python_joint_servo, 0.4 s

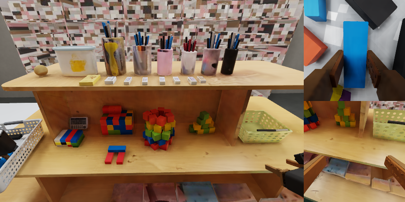R joints 138 -69 62 149 17 -108 -146, 437 -375 111, 85 24 -47, 26 -96 0, 72. L joints -58 19 51 -112 -88 70 -54, 522 601 22, 26 8 -96, 29 -96 0, 24. Base. Camera 132 -3 482, 89 3 -46, 2 -100 -1
right.servo_j([2.404, -1.199, 1.077, 2.596, 0.301, -1.886, -2.541])
right.gripper.move(0.072)
left.servo_j([-1.012, 0.333, 0.887, -1.954, -1.532, 1.218, -0.936])
left.gripper.move(0.024)
base.move(0.000, 0.000, 0.000)

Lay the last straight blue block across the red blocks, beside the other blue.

left.servo_j([-1.012, 0.329, 0.886, -1.955, -1.529, 1.217, -0.935])
left.gripper.move(0.017)
